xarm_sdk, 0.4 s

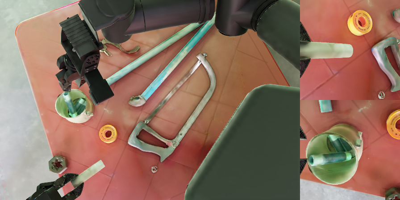R 504 34 152, 22 26 -94, 24 92 31, 28. L 310 230 82, -2 -57 -82, -97 22 -13, 26. Camera 169 61 836, 18 -21 -96, -75 -66 0
right.set_servo_cartesian([504.4, 34.4, 151.7, 161.5, 7.9, 163.0])
right.set_gripper_position(222)
left.set_servo_cartesian([309.5, 229.7, 81.6, -171.2, -34.1, -107.8])
left.set_gripper_position(202)

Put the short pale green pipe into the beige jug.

right.set_servo_cartesian([508.7, -1.4, 163.0, 161.7, 8.0, 163.0])
left.set_servo_cartesian([351.1, 198.9, 120.0, -164.3, -21.0, -118.2])
left.set_gripper_position(152)
